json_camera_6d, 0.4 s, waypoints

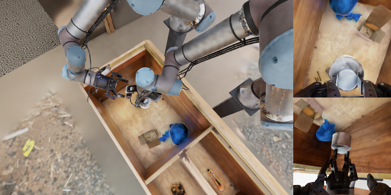R -111 -47 799, 92 27 29, 15 -91 37, 86. L -15 10 869, -3 31 95, -60 76 -26, 42. Camera 1145, 0 -33 -94
{"right": {"position": [-0.111, -0.047, 0.799], "rotation": [-0.366, 0.299, 0.881, 0.154, -0.914, 0.374], "gripper": 0.086}, "left": {"position": [-0.015, 0.010, 0.869], "rotation": [0.803, 0.573, -0.163, -0.595, 0.759, -0.264], "gripper": 0.042}}

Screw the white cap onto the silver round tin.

{"right": {"position": [-0.077, -0.026, 0.847], "rotation": [-0.366, 0.233, 0.901, 0.198, -0.926, 0.320], "gripper": 0.087}, "left": {"position": [-0.021, -0.025, 0.819], "rotation": [0.842, 0.508, -0.182, -0.539, 0.794, -0.280], "gripper": 0.001}}
